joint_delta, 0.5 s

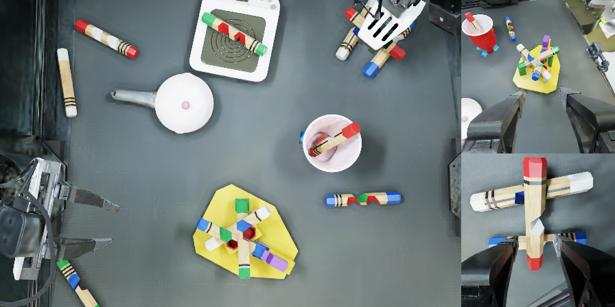R joints -53 12 21 0 56 -10, 290 -245 52, 1 -1 -100, 74 -67 1, 38. L joints -11 -53 53 2 32 -3, -51 200 259, -16 -83 -53, -98 19 0, 35. Camera 7 -5 863, 7 6 -100, 0 -100 -6

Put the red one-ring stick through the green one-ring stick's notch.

R501518515500474498501 L500500500500500500501
